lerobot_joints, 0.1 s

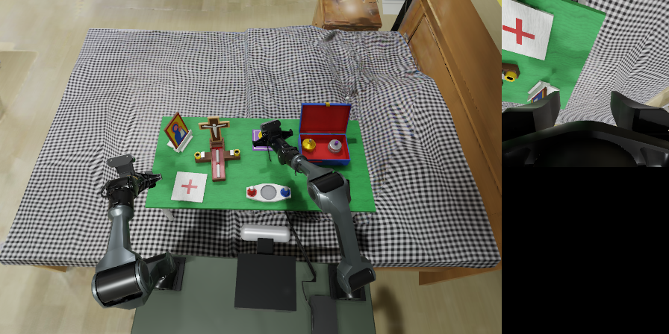R joints 26 139 -92 14 -12 -11, 581 -23 343, 81 33 -49, -38 93 0, 23. L joints 20 68 -42 2 39 -1, 263 397 459, 49 18 -85, -34 94 0, 61. Camera -138 21 1347, 47 1 -88, 5 -100 2
{"right_j1.pos": 26.5, "right_j2.pos": 139.4, "right_j3.pos": -92.4, "right_j4.pos": 14.2, "right_j5.pos": -11.9, "right_j6.pos": -10.6, "right_grip.pos": 27, "left_j1.pos": 20.4, "left_j2.pos": 68.0, "left_j3.pos": -41.9, "left_j4.pos": 2.0, "left_j5.pos": 38.6, "left_j6.pos": -0.8, "left_grip.pos": 71}

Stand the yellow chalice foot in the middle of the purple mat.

{"right_j1.pos": 26.5, "right_j2.pos": 140.8, "right_j3.pos": -92.1, "right_j4.pos": 12.6, "right_j5.pos": -12.8, "right_j6.pos": -9.1, "right_grip.pos": 19, "left_j1.pos": 20.4, "left_j2.pos": 68.0, "left_j3.pos": -41.9, "left_j4.pos": 2.0, "left_j5.pos": 38.6, "left_j6.pos": -0.8, "left_grip.pos": 72}
